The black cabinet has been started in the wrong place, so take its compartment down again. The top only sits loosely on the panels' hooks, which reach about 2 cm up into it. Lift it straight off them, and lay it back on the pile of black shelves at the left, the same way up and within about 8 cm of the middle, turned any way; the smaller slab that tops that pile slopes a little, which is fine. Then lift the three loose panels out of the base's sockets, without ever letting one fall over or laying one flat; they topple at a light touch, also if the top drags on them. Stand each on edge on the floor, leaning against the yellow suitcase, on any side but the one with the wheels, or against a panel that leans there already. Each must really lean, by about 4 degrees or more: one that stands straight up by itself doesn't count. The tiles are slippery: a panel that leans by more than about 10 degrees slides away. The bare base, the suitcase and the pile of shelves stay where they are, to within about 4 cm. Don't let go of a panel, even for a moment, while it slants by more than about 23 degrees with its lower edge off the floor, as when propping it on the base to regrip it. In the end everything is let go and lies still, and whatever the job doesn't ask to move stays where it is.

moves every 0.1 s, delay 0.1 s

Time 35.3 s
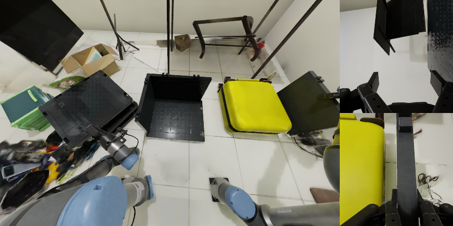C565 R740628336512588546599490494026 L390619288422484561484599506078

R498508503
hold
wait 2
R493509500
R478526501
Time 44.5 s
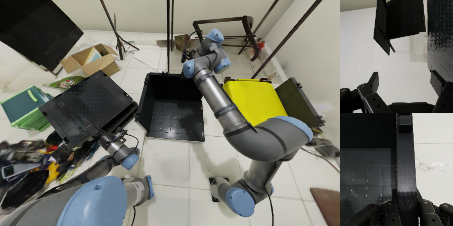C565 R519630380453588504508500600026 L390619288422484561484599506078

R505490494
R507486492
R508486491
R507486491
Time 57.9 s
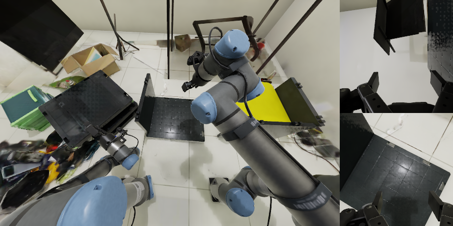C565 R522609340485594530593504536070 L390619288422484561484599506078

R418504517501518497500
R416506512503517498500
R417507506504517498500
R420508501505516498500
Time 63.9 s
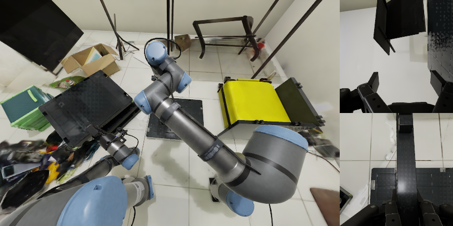C565 R502623365502593538600501494026 L390619288422484561484599506078

R645502537498496505490
R650501526499496505490
R649500514501496504490
R644499503503496504490
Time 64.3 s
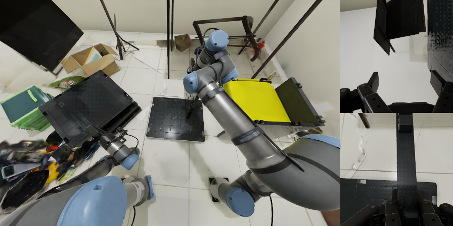C565 R556623376494593536600507498026 L390619288422484561484599506078

R633499492504496503490
R620497484505496503490
R603497480505497501490
R583497479506497501490
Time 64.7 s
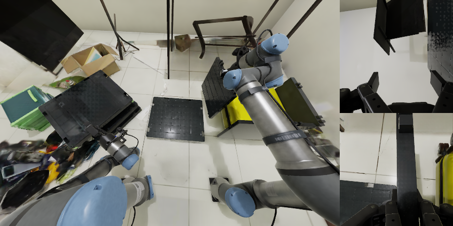C565 R602622372489591541599510504026 L390619288422484561484599506078

R561498482504498500490
R537499488503498500490
R515500495
R502500499
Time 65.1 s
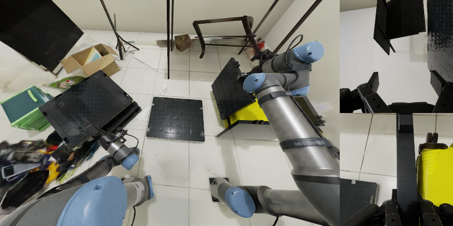C565 R619622367488589545599510506026 L390619288422484561484599506078

hold
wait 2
R508520501500503500490
R525556500500507500490
R534572497500509500490
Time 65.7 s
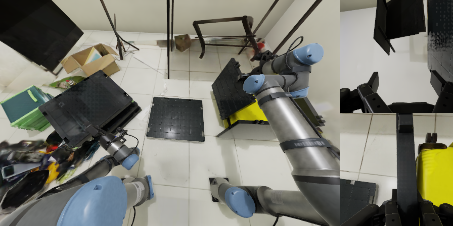C565 R622629368490588546599510503026 L390619288422484561484599506078

R523547497499506500490
R507514499
hold
hold
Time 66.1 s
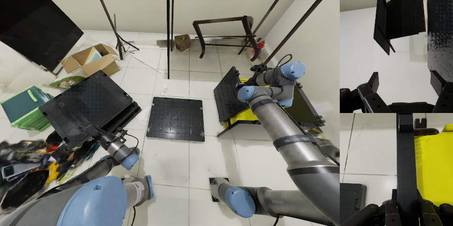C565 R627640367492589545599510498026 L390619288422484561484599506078

hold
R500501500500499500540
R500501500500500500540
R500501500500500500540
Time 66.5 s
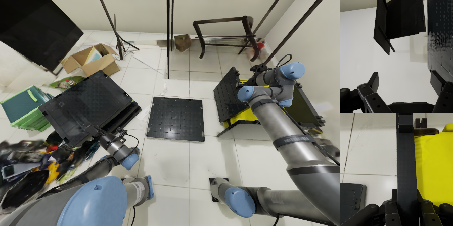C565 R627640367492589546599510498040 L390619288422484561484599506078

R500501500500500500536
R500501500500499500524
R500501500500500500511
hold
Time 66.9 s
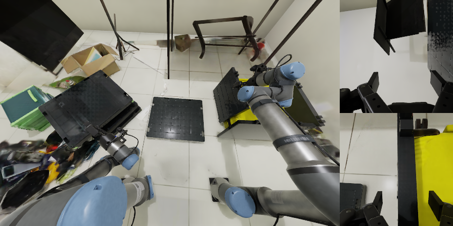C565 R627640367492589546599510498070 L390619288422484561484599506078

hold
hold
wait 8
R501486501
R504455502
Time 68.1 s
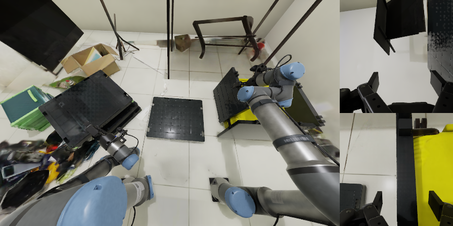C565 R628638367492589545599510498070 L390619288422484561484599506078

R507427501
R508431498
R505463497
R502490498
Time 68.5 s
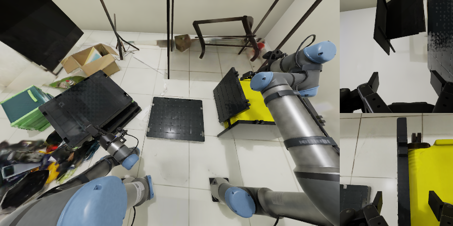C565 R629618367492589546599510498070 L390619288422484561484599506078

hold
hold
hold
hold
